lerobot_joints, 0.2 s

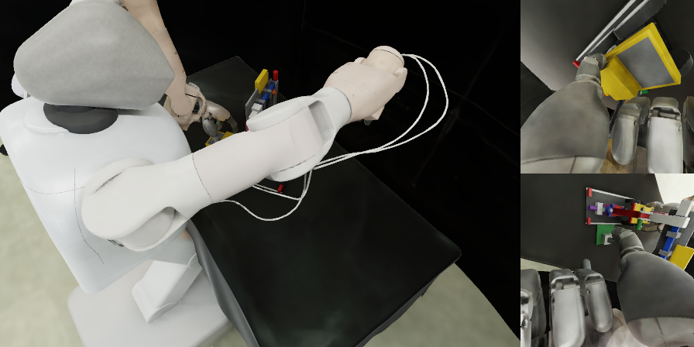R joints 115 -18 -47 41 -58 51 22, 566 -163 271, -49 13 -86, -87 -9 48, 57, tips -53 -64 202, -50 -132 201, -22 -78 97, -3 -80 91, 16 -85 80. L joints 130 -17 -68 126 -16 -48 -29, 359 105 108, -3 -28 -96, 87 47 -16, 64, tips -52 61 199, -51 139 199, -25 78 97, -3 80 93, 15 86 83. Camera -18 -594 950, 36 49 -79, 80 -61 -1
{"right_j1.pos": 114.9, "right_j2.pos": -17.5, "right_j3.pos": -46.7, "right_j4.pos": 40.6, "right_j5.pos": -57.5, "right_j6.pos": 51.4, "right_j7.pos": 21.9, "right_grip.pos": 60, "right_thumb_x.pos": -53.0, "right_thumb_y.pos": -63.9, "right_thumb_z.pos": 201.6, "right_index_x.pos": -49.5, "right_index_y.pos": -131.8, "right_index_z.pos": 200.9, "right_middle_x.pos": -21.8, "right_middle_y.pos": -78.3, "right_middle_z.pos": 97.3, "right_ring_x.pos": -2.6, "right_ring_y.pos": -79.6, "right_ring_z.pos": 90.7, "right_little_x.pos": 15.7, "right_little_y.pos": -85.5, "right_little_z.pos": 80.2, "left_j1.pos": 130.3, "left_j2.pos": -17.4, "left_j3.pos": -68.0, "left_j4.pos": 126.1, "left_j5.pos": -16.4, "left_j6.pos": -48.5, "left_j7.pos": -28.7, "left_grip.pos": 65, "left_thumb_x.pos": -52.0, "left_thumb_y.pos": 61.2, "left_thumb_z.pos": 198.6, "left_index_x.pos": -51.4, "left_index_y.pos": 139.2, "left_index_z.pos": 199.0, "left_middle_x.pos": -24.6, "left_middle_y.pos": 78.4, "left_middle_z.pos": 97.5, "left_ring_x.pos": -2.9, "left_ring_y.pos": 80.1, "left_ring_z.pos": 93.4, "left_little_x.pos": 15.0, "left_little_y.pos": 85.5, "left_little_z.pos": 82.9}

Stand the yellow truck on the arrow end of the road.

{"right_j1.pos": 114.9, "right_j2.pos": -17.5, "right_j3.pos": -46.7, "right_j4.pos": 40.6, "right_j5.pos": -57.5, "right_j6.pos": 51.4, "right_j7.pos": 21.9, "right_grip.pos": 62, "right_thumb_x.pos": -52.9, "right_thumb_y.pos": -63.9, "right_thumb_z.pos": 201.6, "right_index_x.pos": -49.3, "right_index_y.pos": -131.3, "right_index_z.pos": 200.8, "right_middle_x.pos": -21.8, "right_middle_y.pos": -78.3, "right_middle_z.pos": 97.3, "right_ring_x.pos": -2.6, "right_ring_y.pos": -79.6, "right_ring_z.pos": 90.7, "right_little_x.pos": 15.7, "right_little_y.pos": -85.5, "right_little_z.pos": 80.2, "left_j1.pos": 130.1, "left_j2.pos": -16.7, "left_j3.pos": -67.4, "left_j4.pos": 125.8, "left_j5.pos": -15.5, "left_j6.pos": -48.8, "left_j7.pos": -28.9, "left_grip.pos": 47, "left_thumb_x.pos": -52.0, "left_thumb_y.pos": 61.3, "left_thumb_z.pos": 198.6, "left_index_x.pos": -51.4, "left_index_y.pos": 139.1, "left_index_z.pos": 199.0, "left_middle_x.pos": -24.7, "left_middle_y.pos": 78.4, "left_middle_z.pos": 97.4, "left_ring_x.pos": -2.9, "left_ring_y.pos": 80.1, "left_ring_z.pos": 93.4, "left_little_x.pos": 15.0, "left_little_y.pos": 85.5, "left_little_z.pos": 82.9}
